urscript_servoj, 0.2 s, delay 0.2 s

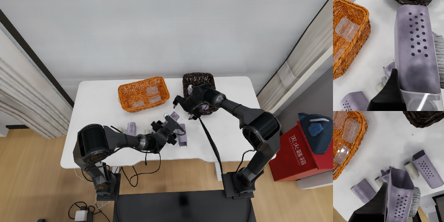R joints 32 101 -74 9 51 64, 308 -50 213, 14 26 -96, -54 -79 -29, 86. L joints -68 96 -42 73 34 -84, 235 32 166, 62 -20 -76, -60 -74 -30, 65. Camera -148 47 1014, 50 -2 -87, -1 -100 1
servoj([0.5661, 1.7542, -1.2981, 0.1599, 0.8955, 1.1246]) # right
rq_move(36) # right
servoj([-1.1946, 1.6761, -0.7265, 1.2816, 0.6021, -1.4740]) # left
rq_move(89) # left

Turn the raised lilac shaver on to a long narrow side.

servoj([0.6331, 1.7392, -1.2973, 0.1708, 0.9299, 1.2337]) # right
rq_move(34) # right
rq_move(193) # left
